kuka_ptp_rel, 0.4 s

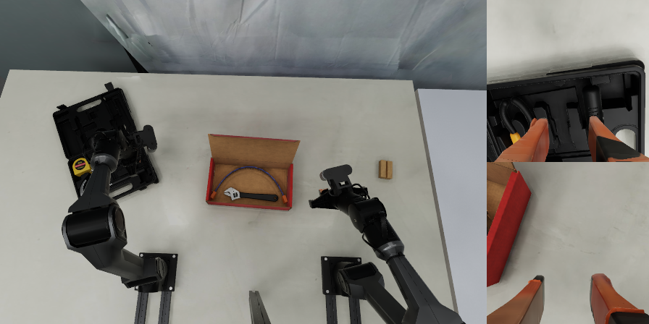R joints 13 66 -34 0 39 0, 238 -232 139, 39 10 -91, 26 -97 0, 36. L joints 16 104 -68 1 51 85, 350 382 105, 6 7 -100, -94 -32 -8, 32. Camera 60 22 971, 31 0 -95, 2 -100 0

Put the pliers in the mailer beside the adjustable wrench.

L: PTP_REL {A1 7.22, A2 7.37, A3 -8.96, A4 -1.53, A5 1.53, A6 5.10}
